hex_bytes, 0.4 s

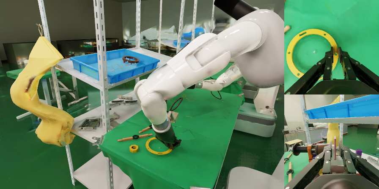R 143 342 1139, -98 -10 -16, -16 0 99, 17. L 140 517 663, 29 82 50, 87 -1 -49, 14. Camera 551, 0 35 94, 100 0 0

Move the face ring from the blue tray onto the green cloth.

800800800800800800D1F7B580485E800800800FFF
